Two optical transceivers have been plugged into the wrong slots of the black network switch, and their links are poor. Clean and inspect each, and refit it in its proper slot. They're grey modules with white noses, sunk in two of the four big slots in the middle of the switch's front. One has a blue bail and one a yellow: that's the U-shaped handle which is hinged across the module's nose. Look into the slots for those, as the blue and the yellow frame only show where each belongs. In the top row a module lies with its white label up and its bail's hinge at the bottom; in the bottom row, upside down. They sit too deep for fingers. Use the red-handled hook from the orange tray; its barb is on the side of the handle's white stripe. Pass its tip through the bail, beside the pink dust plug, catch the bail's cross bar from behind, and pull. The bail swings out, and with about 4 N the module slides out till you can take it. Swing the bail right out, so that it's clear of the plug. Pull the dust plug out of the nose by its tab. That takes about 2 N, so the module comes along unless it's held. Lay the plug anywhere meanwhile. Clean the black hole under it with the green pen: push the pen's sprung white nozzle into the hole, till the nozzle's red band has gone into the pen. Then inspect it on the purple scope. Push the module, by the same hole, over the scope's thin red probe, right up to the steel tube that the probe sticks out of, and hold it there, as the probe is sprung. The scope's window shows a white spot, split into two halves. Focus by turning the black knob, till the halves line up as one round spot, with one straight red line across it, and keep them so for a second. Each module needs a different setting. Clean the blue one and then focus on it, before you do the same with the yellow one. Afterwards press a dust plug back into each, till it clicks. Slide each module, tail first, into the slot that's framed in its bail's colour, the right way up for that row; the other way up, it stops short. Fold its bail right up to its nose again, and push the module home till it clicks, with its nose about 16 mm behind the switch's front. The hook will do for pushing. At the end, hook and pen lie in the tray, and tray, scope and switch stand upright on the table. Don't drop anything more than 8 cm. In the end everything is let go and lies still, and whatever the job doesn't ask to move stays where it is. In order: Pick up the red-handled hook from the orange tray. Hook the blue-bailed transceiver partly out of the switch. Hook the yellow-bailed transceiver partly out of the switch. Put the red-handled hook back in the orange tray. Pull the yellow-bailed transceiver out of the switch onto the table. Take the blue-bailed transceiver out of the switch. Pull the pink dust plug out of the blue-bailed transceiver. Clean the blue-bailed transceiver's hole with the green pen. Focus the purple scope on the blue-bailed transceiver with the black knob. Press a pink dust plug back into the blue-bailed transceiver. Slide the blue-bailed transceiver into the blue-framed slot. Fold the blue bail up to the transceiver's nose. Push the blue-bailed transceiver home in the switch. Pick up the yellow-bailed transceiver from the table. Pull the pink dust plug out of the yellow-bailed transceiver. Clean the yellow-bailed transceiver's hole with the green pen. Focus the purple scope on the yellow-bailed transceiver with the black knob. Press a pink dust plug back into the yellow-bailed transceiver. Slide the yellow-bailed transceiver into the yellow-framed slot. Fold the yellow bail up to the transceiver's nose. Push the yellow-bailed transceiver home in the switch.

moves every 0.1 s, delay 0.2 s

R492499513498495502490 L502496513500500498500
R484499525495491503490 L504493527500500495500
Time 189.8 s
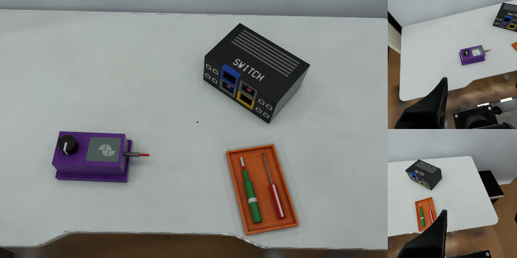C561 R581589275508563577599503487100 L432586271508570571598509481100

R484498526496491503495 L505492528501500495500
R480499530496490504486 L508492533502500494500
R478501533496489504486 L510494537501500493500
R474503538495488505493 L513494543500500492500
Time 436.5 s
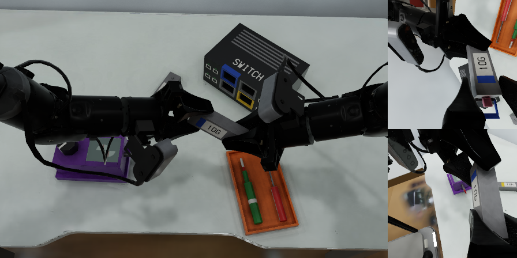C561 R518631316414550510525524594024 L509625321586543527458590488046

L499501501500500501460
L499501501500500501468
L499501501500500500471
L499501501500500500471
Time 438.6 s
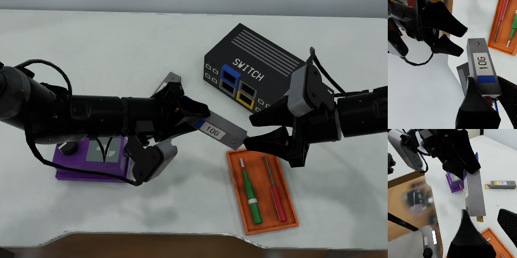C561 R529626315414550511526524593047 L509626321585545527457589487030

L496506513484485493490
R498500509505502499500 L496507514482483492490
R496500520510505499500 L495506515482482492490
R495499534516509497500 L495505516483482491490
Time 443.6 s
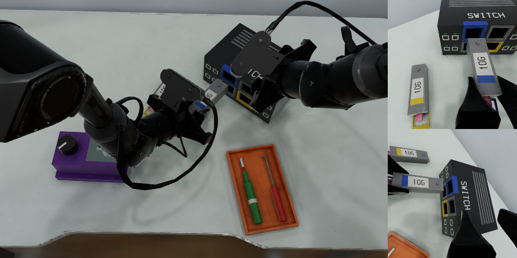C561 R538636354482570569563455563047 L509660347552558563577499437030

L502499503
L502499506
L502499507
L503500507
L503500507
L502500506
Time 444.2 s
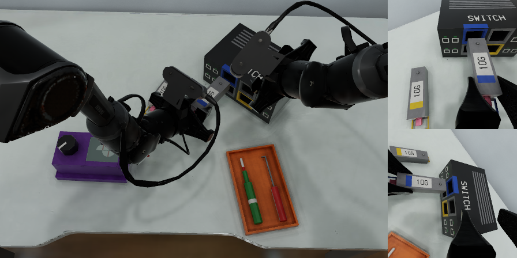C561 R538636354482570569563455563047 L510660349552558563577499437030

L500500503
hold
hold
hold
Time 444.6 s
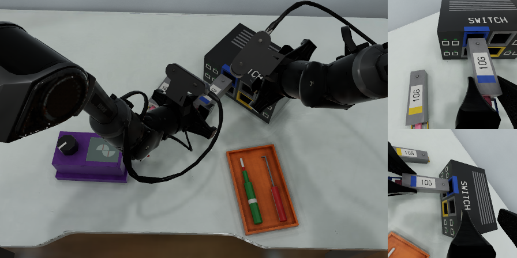C561 R538636354482570569563455563047 L511660350552558563577499437030

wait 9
L503501499
L504501499
L504500499
L505499500
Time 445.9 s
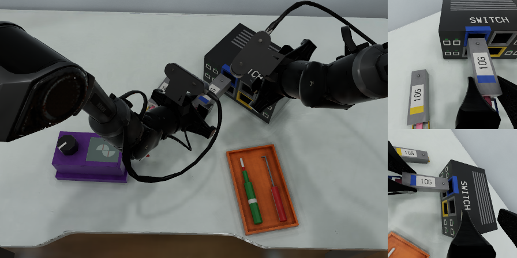C561 R538636354482570569563455563047 L510660350552558563577499437030

L505499500
L505498499
L504499499
L504499499
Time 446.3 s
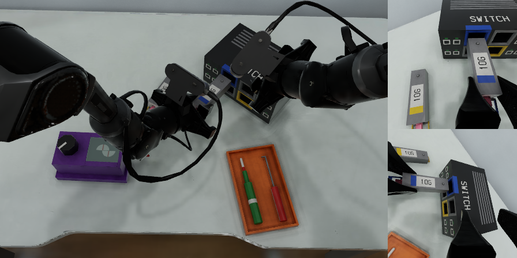C561 R538636354482570569563455563047 L510661351552558563577499437030

L504499499
L504499499
L504499499
L503499499
L502499500
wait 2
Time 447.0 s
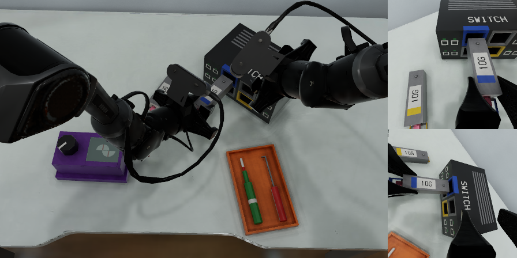C561 R538636354482570569563455563047 L511660350552558563577499436030

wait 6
L502499503
L503498506501501500490
L503499505
L503499505
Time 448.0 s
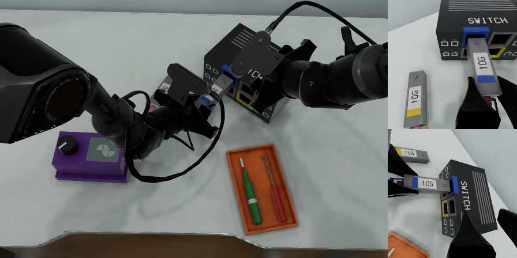C561 R538636354482570569563455563047 L512660351552558563577499437030

L503500505
L505500507
L506499508
L504500505
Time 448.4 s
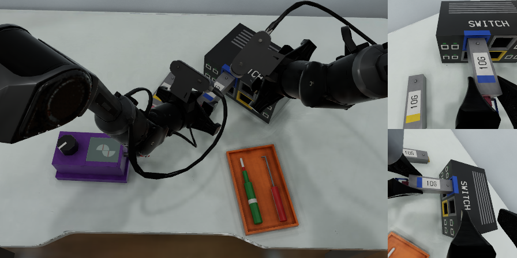C561 R538636354482570569563455563047 L513660353552558563577499437030

L502500502
hold
hold
hold
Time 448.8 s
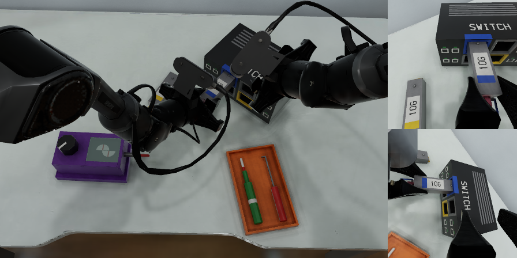C561 R538636354482570569563455563047 L514660354552558563577499437030

L504499505
L509499511
L512499515
L513499516
L509499510
L508499509
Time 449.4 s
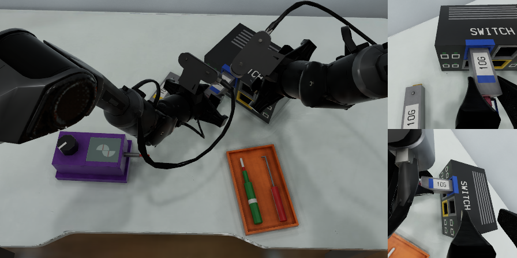C561 R538636354482570569563455563047 L517660358552558563577500436030

L508499509
L509499509
L506500506
L505500505
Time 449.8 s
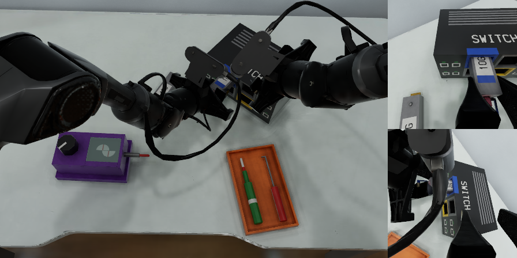C561 R538636354482570569563455563047 L520660361552558563577500436030

L506499506
L506499507
L507499507
L506500506
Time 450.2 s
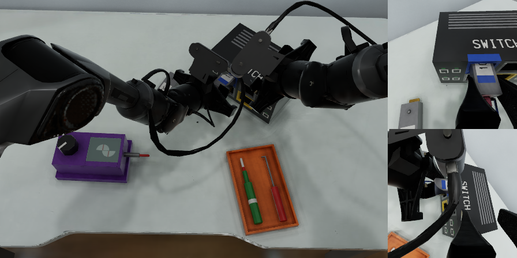C561 R538636354482570569563455563047 L521660363552558563577500436030

L504500503
L502500501
hold
hold
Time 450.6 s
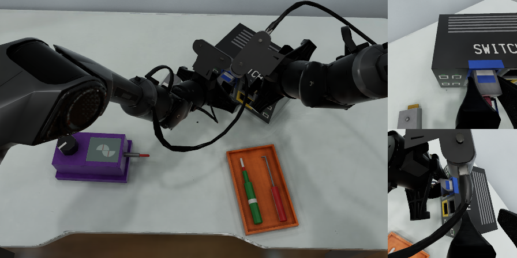C561 R538636354482570569563455563047 L523660364552558563577500436030

L501500500500500500517
L501500500500500500517
L501500500500500500515
hold
L499502499
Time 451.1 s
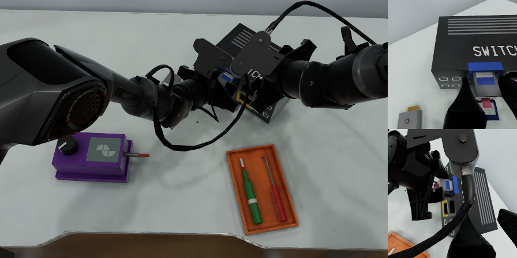C561 R538636354482570569563455563047 L523660365553557563577500436045

L499502499
L499502499
L492508492500500499500
L485513485502500498500
L479518478503500497500
L477521476504500497500
L476520477504499496500
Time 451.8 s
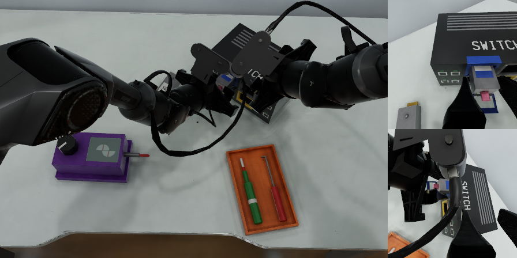C561 R538636354482570569563455563047 L521662361554555564576500435045

L475519478504499496500
L482512487502499497500
L488506494
L494501499500500499460
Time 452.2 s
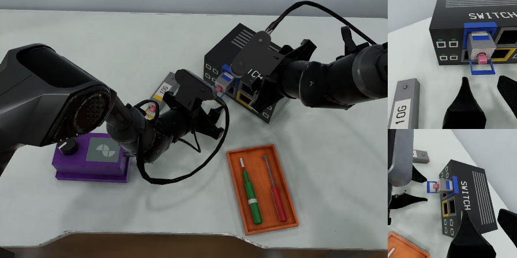C561 R538636354482570569563455563047 L514668354555551566576501435045

L495500500500499499460
L494501500500499499469
L494501500500499500489
L495501499
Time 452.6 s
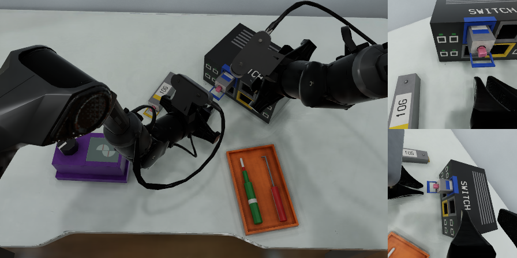C561 R538636354482570569563455563047 L514668354556550566576501435000

L494502499
L494503499
L499501504
L504499509
L504492508
L502487505
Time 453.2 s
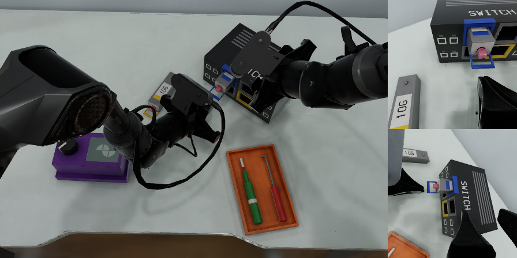C561 R538636354482570569563455563047 L515667355556549567576501435000

L499483501
L499479501
L500482501
L500486501
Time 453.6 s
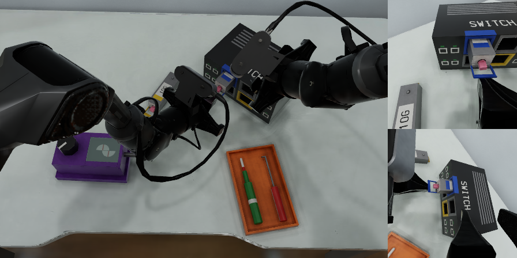C561 R538636354482570569563455563047 L516663356556550567576501435000

L499492500
L498496499
L499497501
L501497503
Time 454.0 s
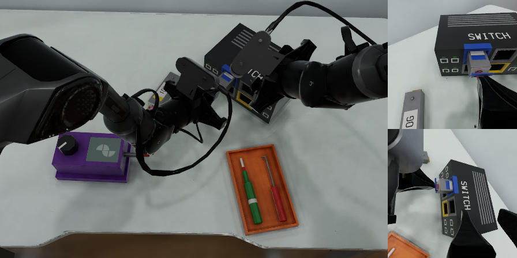C561 R538636354482570569563455563047 L517659357556549567576501435000

L501498503
L503497506
L505497507
L504497507
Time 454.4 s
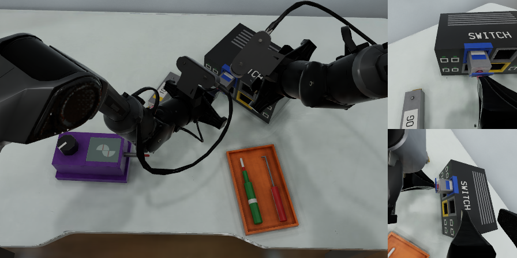C561 R538636354482570569563455563047 L517660357555551566576501435000

L503498505
L502499503
L501499502
L501499502
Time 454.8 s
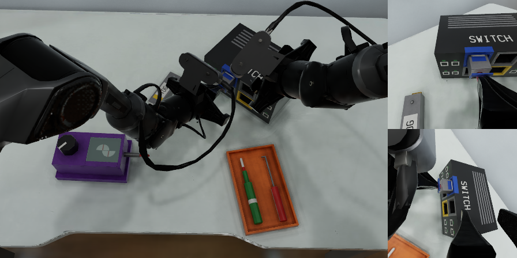C561 R538636354482570569563455563047 L518659359555551566576501436000

L501499502
L501499502
L501499502
L501499502
L501499502
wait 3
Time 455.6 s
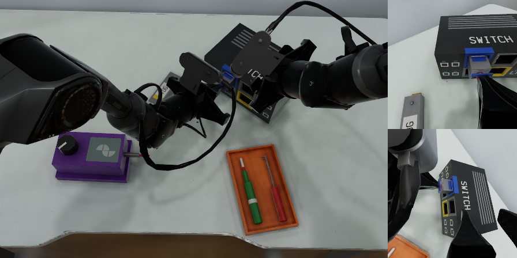C561 R538636354482570569563455563047 L518659359555551566577501436000

hold
L498502499
L497504497
L497507498
L497510498
L497509498
L498506499
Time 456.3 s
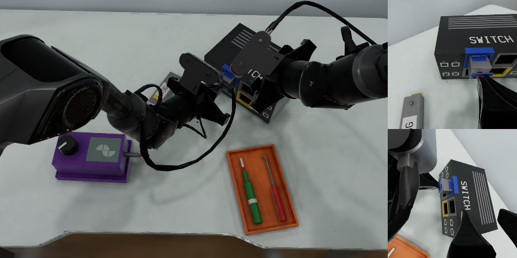C561 R538636354482570569563455563047 L518661359555551566577501436000

L502502504
L506501508
L508502511
L508503510
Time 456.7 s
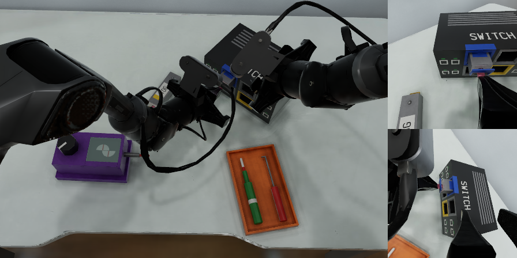C561 R538636354482570569563455563047 L519661360556549567577501436000

L508504509
L507504509
L507505509
L507505509
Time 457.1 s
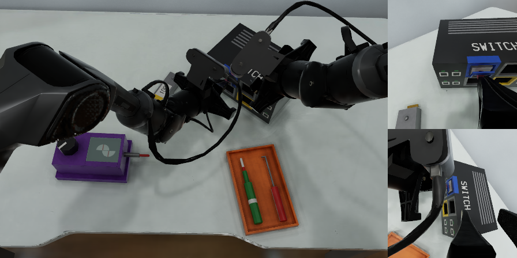C561 R538636354482570569563455563047 L522660364556549567577501436000

L506504508
L505502506
L503502503
L502503502
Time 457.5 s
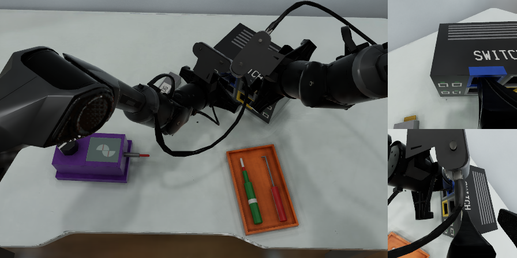C561 R538636354482570569563455563047 L525660367555550567577501436000

L501503501
L501502500
L501502500
L501503500
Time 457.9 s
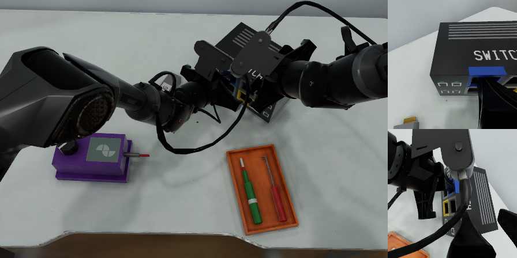C561 R538636354482570569563455563047 L525660367555550567577501436000

L498504497
L495504494499500499500
L491506490
L488507486
L487506486
L490501492
L492497495
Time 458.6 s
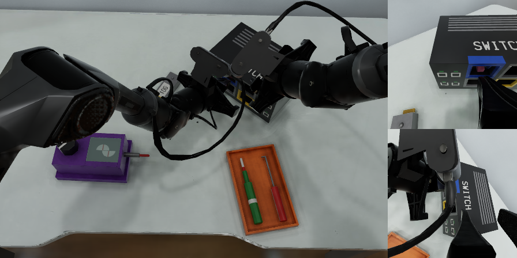C561 R538636354482570569563455563047 L522663364555551566577500436000

L493495496
L491496495
L491497494
L490497494
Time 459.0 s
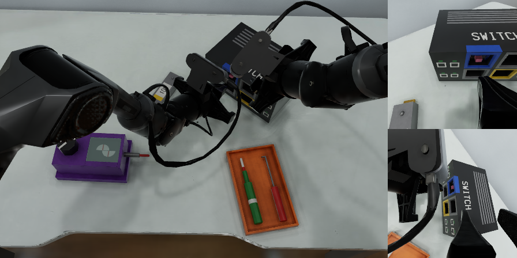C561 R538636354482570569563455563047 L521664361555551566577500436000

L491497495
L493496498
L495496500
L495496501
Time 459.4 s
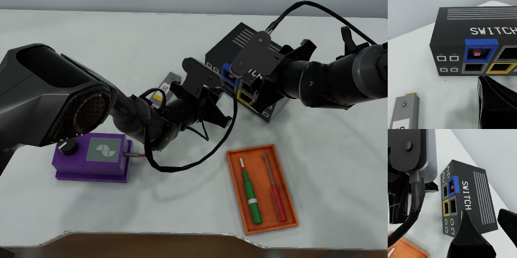C561 R538636354482570569563455563047 L519664359555551566577500436000

L495496501
L495496501
L496496501
L496496501
L497497501
L497498500
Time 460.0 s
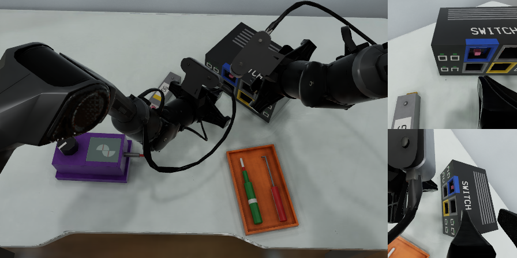C561 R538636354482570569563455563047 L519663360555551566577500436000

L497498500
L497498500
L498498500
L498498500
L498498501
L498499500
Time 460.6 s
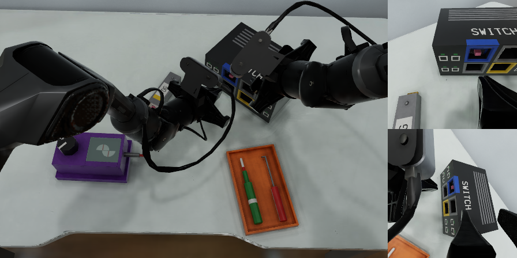C561 R538636354482570569563455563047 L519663360555550566577500436000

L498499500
L499499500
hold
L499499500
L499499500
L499499500
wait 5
L485502500498498503514
L471503500496497504513
L460505498494495506529
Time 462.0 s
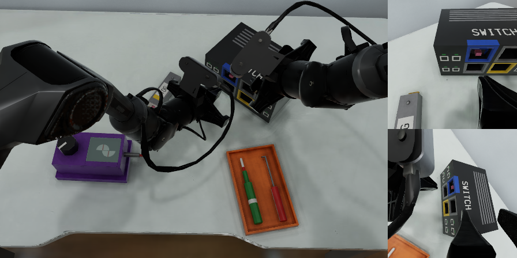C561 R538636354482570569563455563047 L518663359555551566577500436003

L455507497493494506520
L459508495493495506511
L460508491492496506515
L459508489491495506515
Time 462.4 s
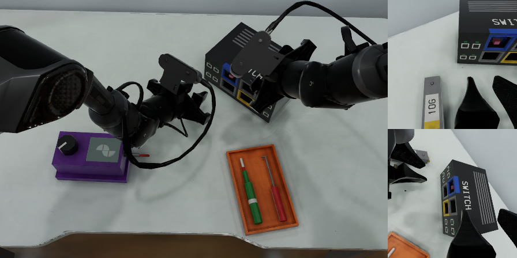C561 R538636354482570569563455563047 L504663360548557567581500442031

L462508489492495506508
L465507488492495505500
L469507487492496505500
L473506488493497504500
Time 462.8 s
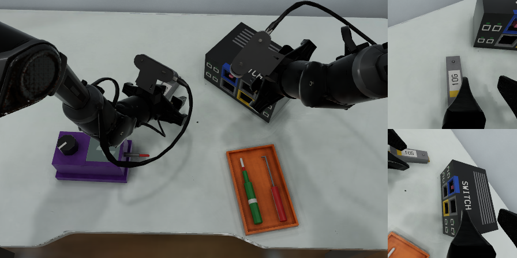C561 R538636354482570569563455563047 L492664357542563565584500446045

L477506489494498504500
L482506490495498503500
L488505493496499503500
L494508497496500502500
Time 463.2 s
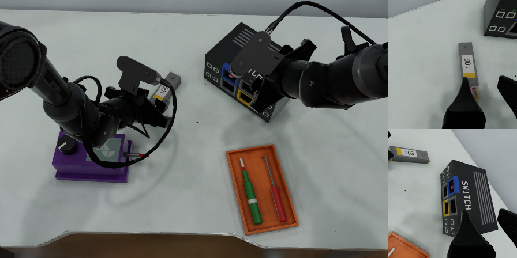C561 R538636354482570569563455563047 L484664354537568563586500449045

L497510500497500502500
L498512501497500502500
L499513503497499502500
L498516502497499502500
